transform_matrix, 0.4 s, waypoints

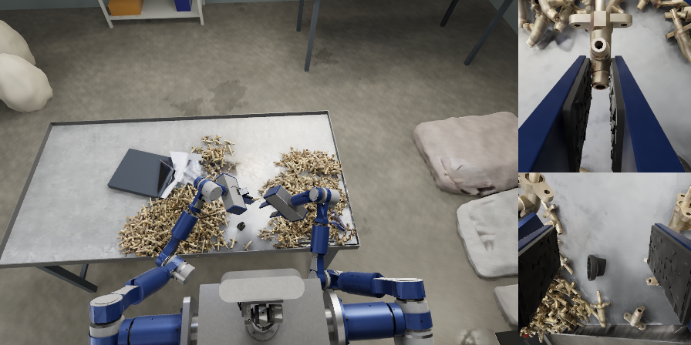R 474 -52 106, 24 50 -83, -47 -69 -55, 53. L 527 19 99, 17 -55 -82, -96 -28 -2, 9. Camera -92 12 1286, 54 -3 -84, -6 -100 0
right matrix: 0.849 -0.472 0.236 0.474 -0.523 -0.689 0.503 -0.052 -0.074 -0.550 -0.832 0.106; gripper: 0.053
left matrix: 0.214 -0.961 0.175 0.527 -0.789 -0.275 -0.549 0.019 0.575 -0.020 -0.818 0.099; gripper: 0.009

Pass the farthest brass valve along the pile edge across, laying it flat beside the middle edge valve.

right matrix: 0.896 -0.261 0.360 0.453 -0.405 -0.814 0.418 -0.060 0.184 -0.520 -0.834 0.102; gripper: 0.056
left matrix: 0.860 -0.478 0.180 0.527 -0.317 -0.776 -0.545 0.018 0.400 0.411 -0.819 0.098; gripper: 0.000
